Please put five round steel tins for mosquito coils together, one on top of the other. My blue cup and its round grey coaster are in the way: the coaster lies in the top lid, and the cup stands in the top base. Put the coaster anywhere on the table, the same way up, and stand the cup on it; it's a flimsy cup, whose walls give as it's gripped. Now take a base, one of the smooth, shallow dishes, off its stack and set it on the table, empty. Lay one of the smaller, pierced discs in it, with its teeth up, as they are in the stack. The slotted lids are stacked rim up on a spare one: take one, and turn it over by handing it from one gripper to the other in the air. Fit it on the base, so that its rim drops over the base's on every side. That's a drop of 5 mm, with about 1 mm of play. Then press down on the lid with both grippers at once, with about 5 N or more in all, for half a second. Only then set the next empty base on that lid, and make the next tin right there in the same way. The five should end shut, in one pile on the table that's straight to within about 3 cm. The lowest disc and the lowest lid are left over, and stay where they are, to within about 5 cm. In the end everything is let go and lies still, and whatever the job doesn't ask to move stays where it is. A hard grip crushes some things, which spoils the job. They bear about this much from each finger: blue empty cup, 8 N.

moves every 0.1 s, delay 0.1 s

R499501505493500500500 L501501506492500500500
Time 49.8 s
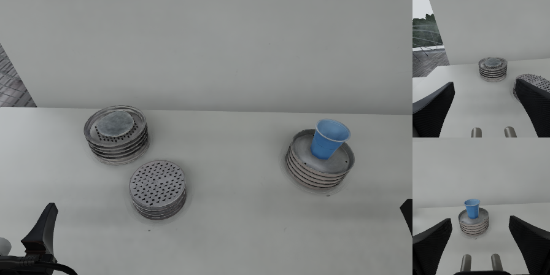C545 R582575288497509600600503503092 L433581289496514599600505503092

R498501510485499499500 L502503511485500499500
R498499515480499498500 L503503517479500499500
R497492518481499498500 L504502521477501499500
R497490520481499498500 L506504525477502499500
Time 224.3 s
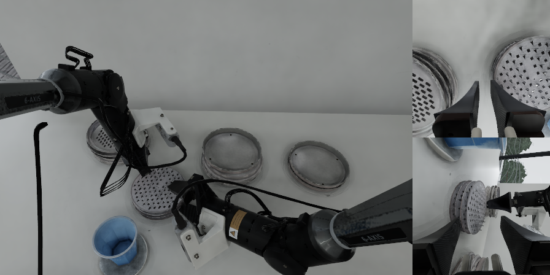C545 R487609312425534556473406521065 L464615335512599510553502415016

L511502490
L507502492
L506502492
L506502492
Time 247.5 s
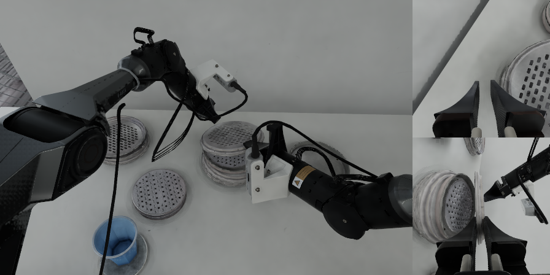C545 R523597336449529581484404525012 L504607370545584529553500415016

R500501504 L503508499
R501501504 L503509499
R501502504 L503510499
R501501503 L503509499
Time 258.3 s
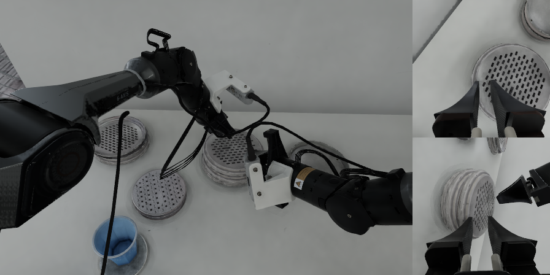C545 R526603331454549574476413543025 L508602355540588526560496420016

R508445498496511522500 L485464505505488496500
R511451502495513522500 L482471504503488497500
R516464507493515519500 L481473504503487498500
R521473512493516517500 L481474504503487498500
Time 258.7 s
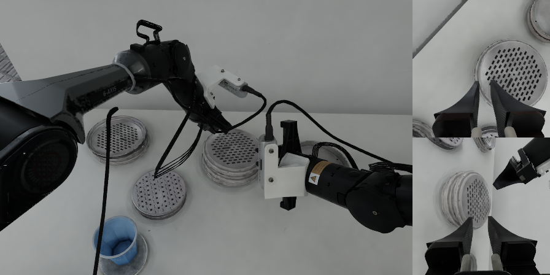C545 R532596328458555572497420559025 L501601352535590525569493428016

R524478515493518516500 L481475503503487498500
R523478518493518515500 L481476503503488498500
R522477519494518515500 L481476503504488498500
R522477520495519515500 L481477503504488499500
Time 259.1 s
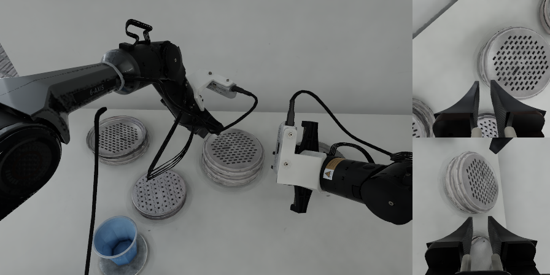C545 R541599328468565569518433572025 L495602349529593523577492437016

R522478520496519514500 L481478503504488499500
R522479520496519513500 L480479503504488499500
R522479521496520514500 L480480503504488499500
R522480521496521514500 L480481503504487499500
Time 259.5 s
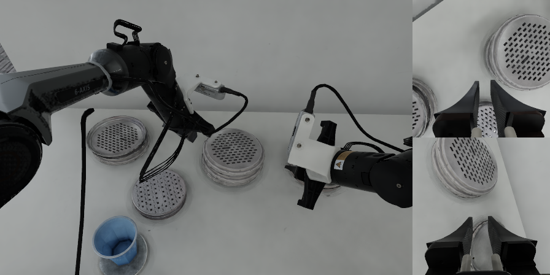C545 R549601329476572565536444575025 L489603346525594522583491445016

R523481521496521513500 L480482503503487500500
R523483521496521512500 L480482503503488500500
R524485520496521511500 L479483503504488500500
R524487520496521510500 L479484503504488500500
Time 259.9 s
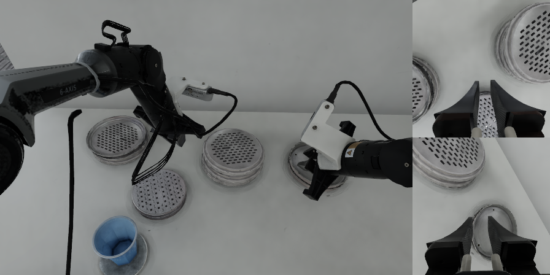C545 R558602330484580558561461569025 L481604343519596520590491458016

R524488520496521509500 L479485503504488501500
R524488520496521509500 L480485504504488501500
R525488520496521508500 L479486503503488501500
R525489520496521508500 L479487503503487501500
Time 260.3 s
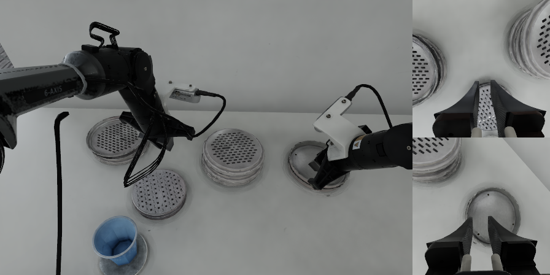C545 R565604331490585551576473559025 L476604341514597518594492467016

R525489519497521508500 L478488502503487502500
R525490519497521507500 L478488502504488502500
R526490518497522507500 L478489502504488502500
R526490518496522507500 L478489502504488502500
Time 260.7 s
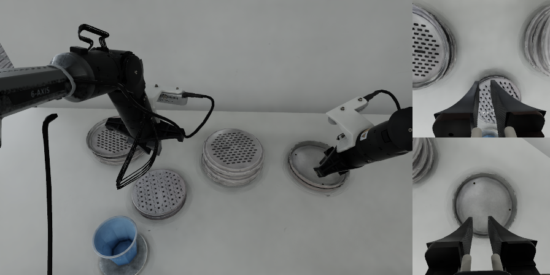C545 R572607333495591542590485542025 L469606338509598516598494479016

R527490518496522506500 L478490503504488502500
R527491517496522506500 L478490502503488503500
R518489515500515504500 L484489505504492502500
R517488514501514503500 L486489505504492502500
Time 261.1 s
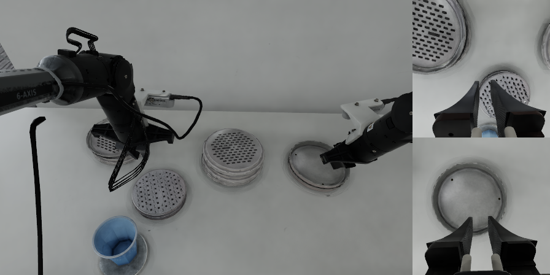C545 R580609334499595531598494520025 L463607335504599513600497492016

R516488514501513503500 L486489505505493502500
R518488515500514503500 L485490505504493502500
R514487514502510502500 L488489507505494502500
R512486513503509502500 L490489507505495502500
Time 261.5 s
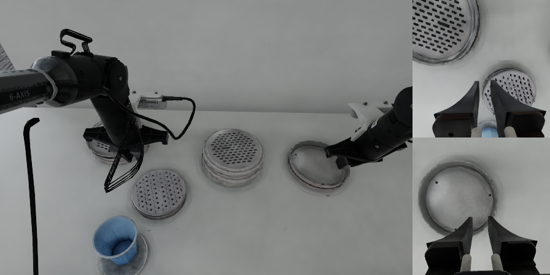C545 R583610335500597526600497509025 L460607334502599512600498497016

R511486513503508501500 L490489506505496502500
R512486513503509501500 L490490506505495502500
R513487512502509501500 L489490506505495502500
R513487512502509502500 L489490506505495502500
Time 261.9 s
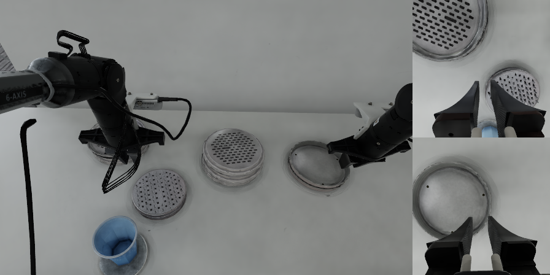C545 R586611336500597523600499501025 L458608333500599511600499501016

R512486512503508501500 L490489507505496501500
R509485511504506500500 L492489508505497501500
R506484511505504500500 L494489509505498501500
R504483511506502500500 L496489509505499501500
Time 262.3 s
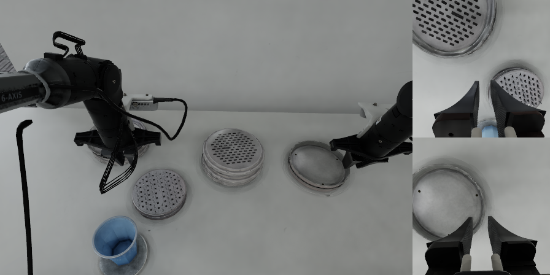C545 R588612336501598520600500495025 L457608332500599511600500504016

R504483511506501499500 L496489509506499501500
R504484511506501499500 L496488509506499501500
R505483511506501499500 L497490509505499501500
R504485509505501500500 L498493508504500501500
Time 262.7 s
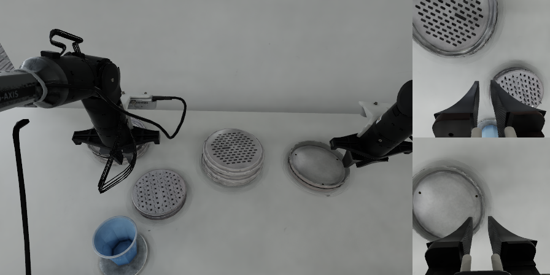C545 R588611337501598522600500495025 L456606333499599512600501505016

R503488506504501500500 L500495507503500500500
R502493503 L500497505
R500497501 L501498504
L501499502
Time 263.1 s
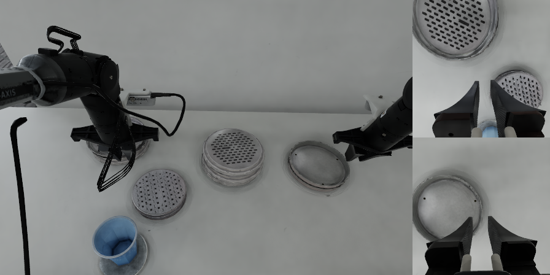C545 R589608339501597525600500494025 L455605334498599514600501505016

hold
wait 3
R501508504
R502515506
R503518508
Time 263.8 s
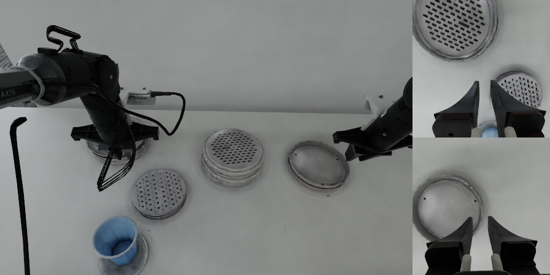C545 R589609339501597525600500494025 L455605334498599515600501505016

R503519509
R502515507
R501513505
R500512503
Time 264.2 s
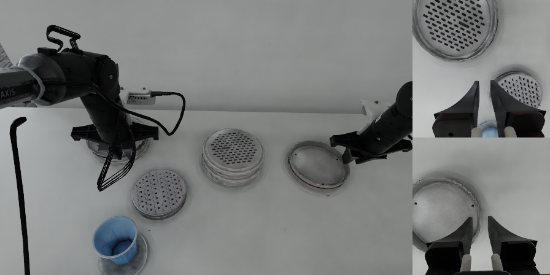C545 R590614341501597525600500493025 L455605334499599515600501505016

R500512503
R500514501
R500515500
R500513499
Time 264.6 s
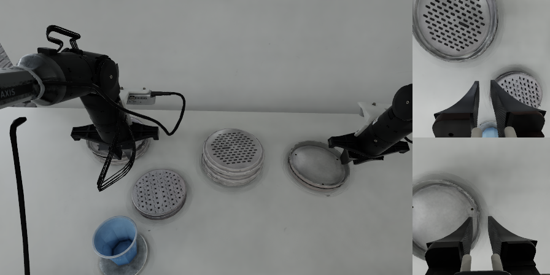C545 R590616341501597525600500493025 L455605334499599515600501505016

R500509499
R499507499
R499506499
R500506499
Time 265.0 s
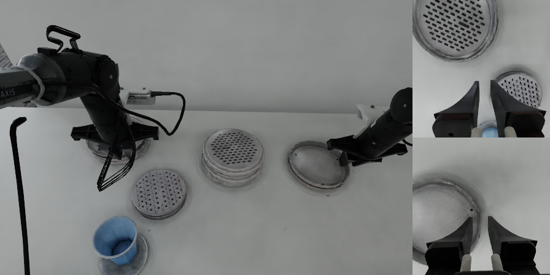C545 R590617341501597525600500493025 L455605334499599515600501505016

R500506499
R499505499
R499503499
hold
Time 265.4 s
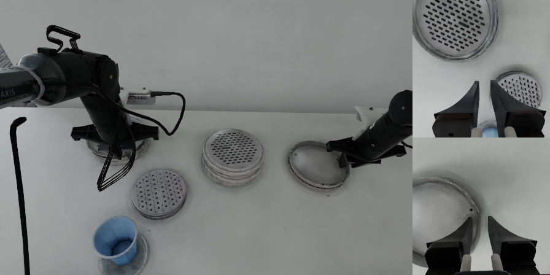C545 R590618341501597525600500494025 L455605334499599515600501505016

hold
hold
R500499500500500500475
R500499500500500499475
